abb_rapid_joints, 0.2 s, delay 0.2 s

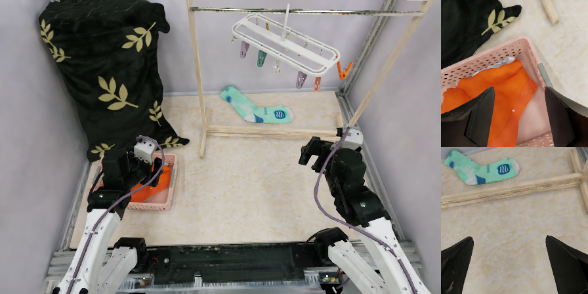R joints 16 33 41 -25 19 18, 253 -281 248, 95 -8 -29, -14 -97 -20, 88. L joints -4 45 37 -23 16 18, 268 250 171, 81 -33 -49, -44 -89 -12, 59. Camera -184 18 932, 56 0 -83, -3 -100 -2
T_ROB_R: MoveAbsJ [15.7,33.2,40.6,-25.4,19.4,18.2], vmax, fine, tool0;
T_ROB_R: g_MoveTo 88.2;
T_ROB_L: MoveAbsJ [-3.8,45.2,36.9,-23.2,15.8,17.7], vmax, fine, tool0;
T_ROB_L: g_MoveTo 59.1;

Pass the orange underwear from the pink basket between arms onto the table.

T_ROB_L: MoveAbsJ [-1.9,51.5,37.5,-29.9,22.5,40.5], vmax, fine, tool0;
T_ROB_L: g_MoveTo 43.5;
